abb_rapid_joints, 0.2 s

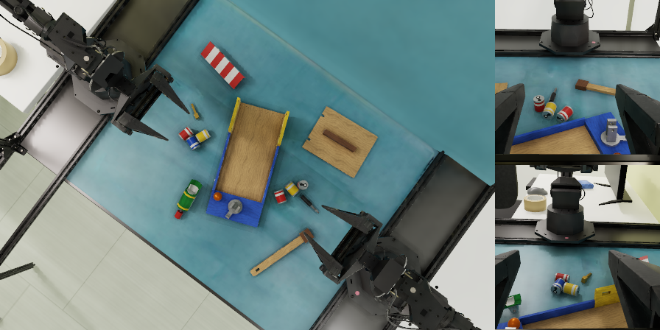R joints 0 -55 72 -3 -21 0, 2 -186 308, 1 100 8, 100 -1 5, 61. L joints -1 -54 69 1 -15 -1, -7 175 308, -2 -100 0, -100 2 1, 62. Camera -27 -23 1068, 5 3 -100, 59 -81 0
T_ROB_R: MoveAbsJ [-0.5,-54.7,72.1,-2.6,-21.2,0.0], vmax, fine, tool0;
T_ROB_R: g_MoveTo 61.3;
T_ROB_L: MoveAbsJ [-0.9,-54.1,69.0,0.6,-15.5,-1.4], vmax, fine, tool0;
T_ROB_L: g_MoveTo 61.8;

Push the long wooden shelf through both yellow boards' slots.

T_ROB_R: MoveAbsJ [0.2,-55.3,72.5,-0.4,-19.6,-0.3], vmax, fine, tool0;
T_ROB_R: g_MoveTo 52.4;
